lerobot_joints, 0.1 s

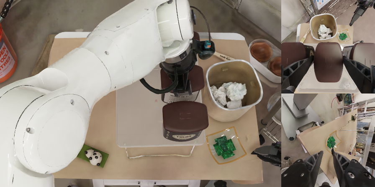R joints 76 -15 -125 -105 -42 -29 -18, 310 -303 69, 32 61 -72, 34 64 69, 23. L joints -35 -98 52 -65 -94 31 -53, 465 -94 240, 0 -24 -97, -100 -1 0, 84. Camera 84 19 1054, 39 -1 -92, -3 -100 0
{"right_j1.pos": 76.4, "right_j2.pos": -14.8, "right_j3.pos": -124.8, "right_j4.pos": -105.5, "right_j5.pos": -41.5, "right_j6.pos": -29.4, "right_j7.pos": -18.1, "right_grip.pos": 27, "left_j1.pos": -35.0, "left_j2.pos": -98.1, "left_j3.pos": 52.0, "left_j4.pos": -64.5, "left_j5.pos": -94.1, "left_j6.pos": 30.5, "left_j7.pos": -52.9, "left_grip.pos": 99}

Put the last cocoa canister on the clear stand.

{"right_j1.pos": 76.4, "right_j2.pos": -14.8, "right_j3.pos": -124.8, "right_j4.pos": -105.5, "right_j5.pos": -41.5, "right_j6.pos": -29.4, "right_j7.pos": -18.1, "right_grip.pos": 26, "left_j1.pos": -35.2, "left_j2.pos": -98.0, "left_j3.pos": 52.2, "left_j4.pos": -64.4, "left_j5.pos": -93.9, "left_j6.pos": 30.3, "left_j7.pos": -53.2, "left_grip.pos": 100}
